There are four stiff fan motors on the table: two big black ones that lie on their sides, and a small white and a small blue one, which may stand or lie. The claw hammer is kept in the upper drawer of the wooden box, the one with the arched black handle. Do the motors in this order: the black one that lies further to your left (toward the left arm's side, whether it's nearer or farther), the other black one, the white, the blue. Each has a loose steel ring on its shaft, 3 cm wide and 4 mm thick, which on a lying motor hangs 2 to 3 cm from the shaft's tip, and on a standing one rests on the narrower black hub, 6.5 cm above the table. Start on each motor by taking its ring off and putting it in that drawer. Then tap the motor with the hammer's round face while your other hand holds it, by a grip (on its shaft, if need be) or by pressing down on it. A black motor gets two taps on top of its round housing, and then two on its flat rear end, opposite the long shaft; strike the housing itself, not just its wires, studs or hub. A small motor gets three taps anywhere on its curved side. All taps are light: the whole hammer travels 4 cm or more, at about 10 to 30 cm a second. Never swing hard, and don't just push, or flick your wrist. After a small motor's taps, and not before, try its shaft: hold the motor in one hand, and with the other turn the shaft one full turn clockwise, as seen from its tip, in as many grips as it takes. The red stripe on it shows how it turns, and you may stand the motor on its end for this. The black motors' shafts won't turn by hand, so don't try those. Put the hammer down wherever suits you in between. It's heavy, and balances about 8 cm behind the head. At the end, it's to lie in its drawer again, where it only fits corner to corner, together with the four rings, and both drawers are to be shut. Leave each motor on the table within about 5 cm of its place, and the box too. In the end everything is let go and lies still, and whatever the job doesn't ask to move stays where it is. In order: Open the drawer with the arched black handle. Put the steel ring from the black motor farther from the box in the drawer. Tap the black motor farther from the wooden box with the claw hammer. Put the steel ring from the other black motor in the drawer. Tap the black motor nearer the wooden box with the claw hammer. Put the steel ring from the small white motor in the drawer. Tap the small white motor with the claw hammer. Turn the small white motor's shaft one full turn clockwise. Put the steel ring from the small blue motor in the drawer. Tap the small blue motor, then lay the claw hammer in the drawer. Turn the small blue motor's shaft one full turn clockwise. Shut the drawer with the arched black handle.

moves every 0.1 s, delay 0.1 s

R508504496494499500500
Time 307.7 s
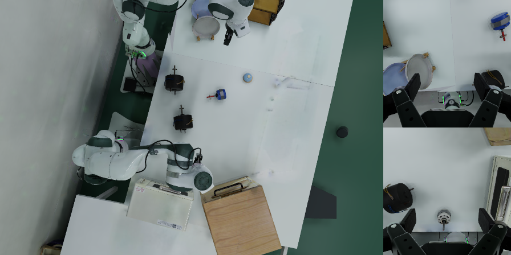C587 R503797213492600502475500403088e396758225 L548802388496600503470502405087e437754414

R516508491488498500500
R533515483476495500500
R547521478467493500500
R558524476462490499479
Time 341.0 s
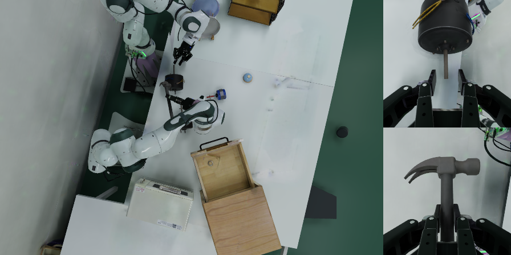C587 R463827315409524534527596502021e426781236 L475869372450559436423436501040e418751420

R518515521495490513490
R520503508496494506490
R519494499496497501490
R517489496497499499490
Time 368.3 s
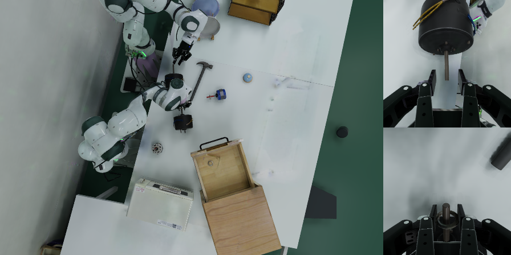C587 R483881299504597474599500513032e398761249 L474869372452559435423436498040e416751420

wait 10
R500498502
R499496504
R498494512
R497492519
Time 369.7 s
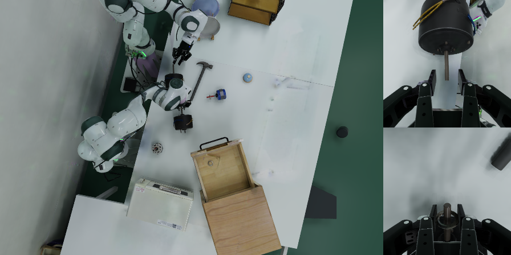C587 R483880299504597474599500514032e398761249 L474869372452559435423436498040e416751420

R497490528
R496490534
R497480530
R501469528501502502490
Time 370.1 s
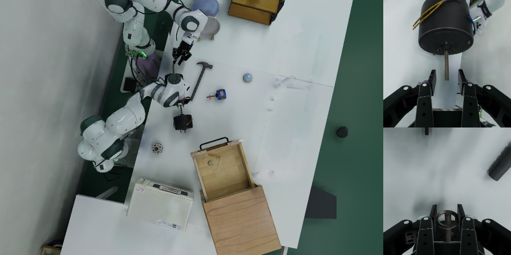C587 R481878306505596474599499514032e397761250 L474869372452559435423436498040e416751420

R507449512502506501490
R509437495503510502490
R512431476505514502490
R514428463506516502490
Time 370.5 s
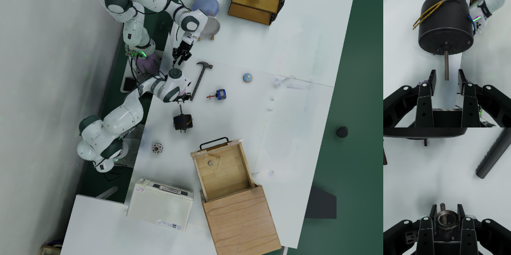C587 R483863307503597476600498506032e395760249 L474869372452559435423436498040e416751420

R516429454507518502490
R516432451507518502490
R517436450508518502490
R517439449509518502490
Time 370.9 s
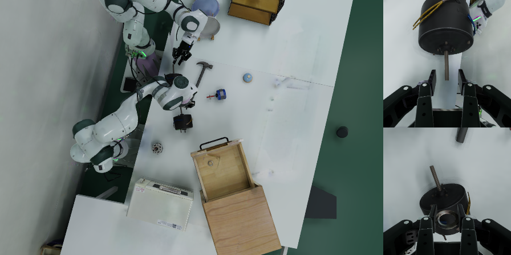C587 R489842292500598481599497484032e388757243 L474869372452559435423436498040e416751420

R519442448509519502490
R520444446510520501490
R522447445511521501490
R522450444511521500490
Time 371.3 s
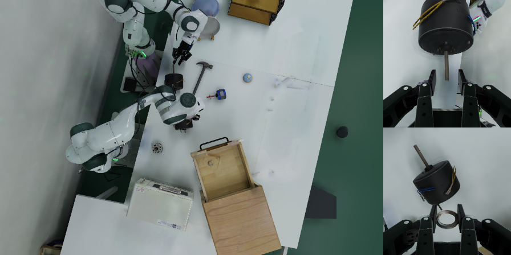C587 R495825275498600491593499463032e385755239 L474869372452559435423436498040e416751420

R524453442511522500490
R525456441511523499490
R526460439512524499490
R528464438513525498490
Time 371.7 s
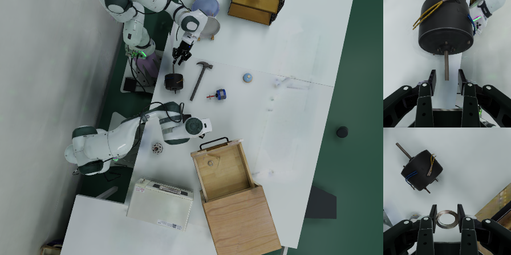C587 R502812255500600501581501442032e385755235 L474869372452559435423436498040e416751420

R530470435513525498490
R533476434513525497490
R535484433513525496490
R536491432513525496490
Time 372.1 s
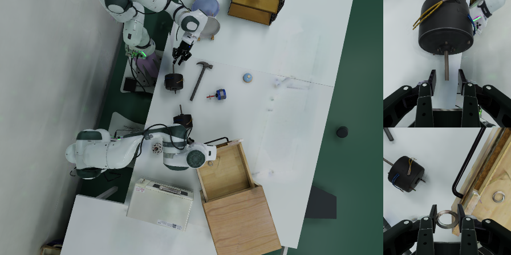C587 R510803233506599513563506423032e387755230 L474869372452559435423436498040e416751420

R538501432513524494490
R540509432513523493490
R537522442511519494490
R533531452509516494490
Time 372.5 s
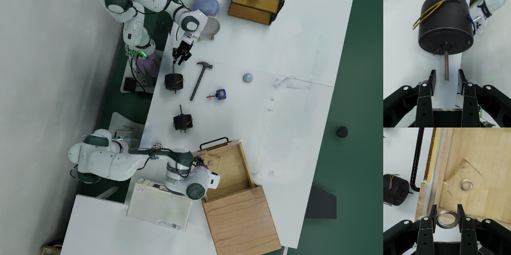C587 R518805212517596522543513411032e391757226 L474869372452559435423436498040e416751420

R527541471506511496490
R520548485505507497490
R513552497503504498490
R509553502502502499490
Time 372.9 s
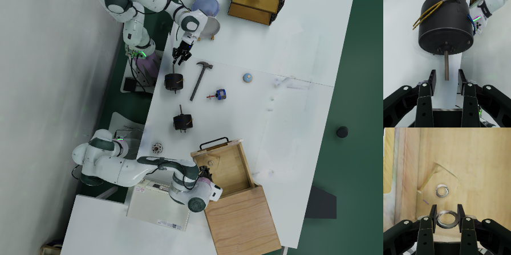C587 R525817204522595524535516408032e395758223 L474869372452559435423436498040e416751420

R506548504
R505543505
R504531503
R503521502501498498490
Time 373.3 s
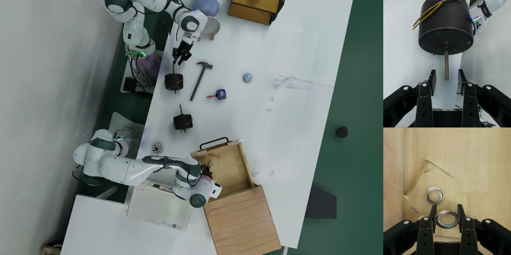C587 R525831205521595524532516407032e396759223 L474869372452559435423436498040e416751420

R503511501501497498490
R504505501501497497490
R504503501501497497490
R504502501501497498490
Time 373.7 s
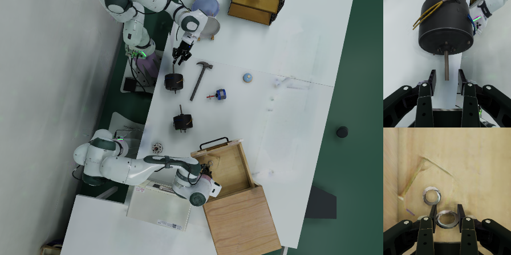C587 R525833205522595524532516407032e396759223 L474869372452559435423436498040e416751420

R503502501501497498517
R503502501501497498517
R503502501501498498517
R502502500501498499511
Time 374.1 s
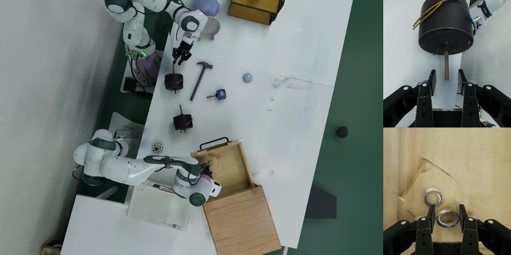C587 R526833206522594525534517407049e396759223 L474869372452559435423436498040e416751420

R501502499
R501501498
hold
hold
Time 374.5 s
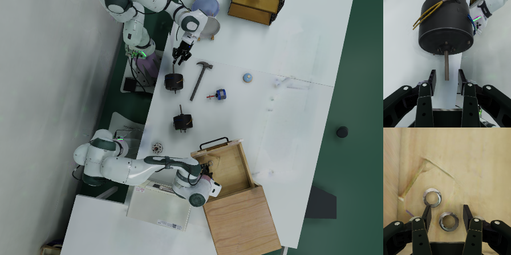C587 R526834205523594526535517408048e396759223 L474869372452559435423436498040e416751420

hold
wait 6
R500486499
R500474499
R498451500500501501500
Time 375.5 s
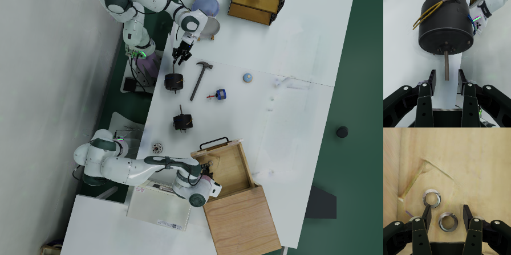C587 R527831205523594526536516408048e396759223 L474869372452559435423436498040e416751420

R495434502499503502500
R495430514498509504500
R495433525497514507500
R497450544495523510500
